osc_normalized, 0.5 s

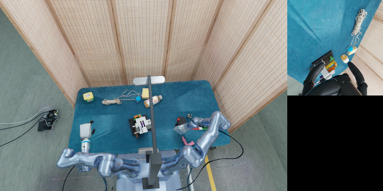R 347 -320 75, 41 -68 -61, -27 55 -79, 32, tips -32 98 113, -52 122 134, -52 87 95, -55 85 65, -70 83 53. L 332 409 206, 53 -50 -69, 82 7 57, 48, tips 24 95 123, 45 130 140, 38 76 82, 48 74 63, 62 70 51. Camera -181 36 1406, 54 -2 -84, -6 -100 -1

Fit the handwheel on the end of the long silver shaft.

[0.006, 0.006, -0.101, -0.024, 0.036, 0.139, 0.19, 0.000, 0.000, 0.000, 0.000, 0.000, 0.000, 0.000, 0.000, 0.000, 0.000, 0.000, 0.000, 0.000, 0.000, 0.000, 0.000, 0.000, 0.000, 0.000, 0.000, 0.000, -0.10, 0.000, 0.000, 0.000, 0.000, 0.000, 0.000, 0.000, 0.000, 0.000, 0.000, 0.000, 0.000, 0.000, 0.000, 0.000]
